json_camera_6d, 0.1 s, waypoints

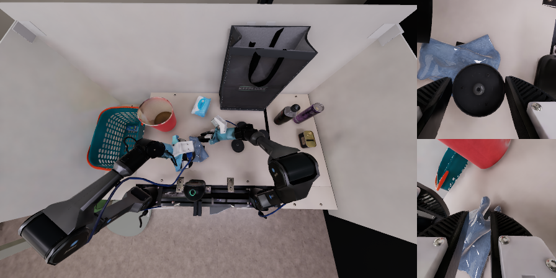R -38 -12 648, -88 8 46, 38 -43 82, 29. L -102 81 606, 42 22 88, 17 93 -32, 72. Camera 690, 0 -28 -96
{"right": {"position": [-0.038, -0.012, 0.648], "rotation": [-0.263, -0.900, -0.347, 0.384, -0.428, 0.818], "gripper": 0.029}, "left": {"position": [-0.102, 0.081, 0.606], "rotation": [0.892, -0.286, -0.349, 0.175, 0.932, -0.317], "gripper": 0.072}}

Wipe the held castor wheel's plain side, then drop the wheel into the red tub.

{"right": {"position": [-0.040, -0.010, 0.657], "rotation": [-0.266, -0.895, -0.358, 0.364, -0.437, 0.822], "gripper": 0.028}, "left": {"position": [-0.099, 0.080, 0.615], "rotation": [0.886, -0.291, -0.361, 0.181, 0.934, -0.308], "gripper": 0.055}}
